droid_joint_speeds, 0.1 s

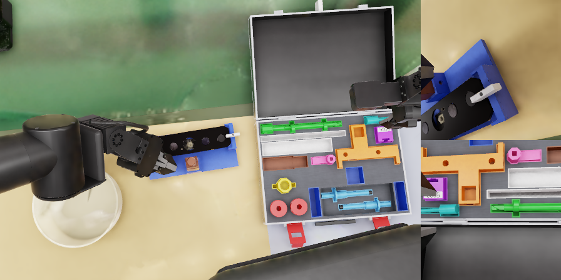R joints -106 -69 147 -126 -37 49 23, 288 -346 123, 0 0 -100, 99 -15 0, 35. L joints -81 44 -131 -102 -157 -2 36, 282 122 71, -28 -41 -87, 83 -55 -1, 0. Camera 190 50 904, 15 -3 -99, -22 -98 0

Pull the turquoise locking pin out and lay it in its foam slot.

[0.31, 0.26, -0.18, 0.15, -0.32, -0.03, -0.33, 1.00, 0.00, 0.00, 0.00, 0.00, 0.00, 0.00, 0.00, 1.00]
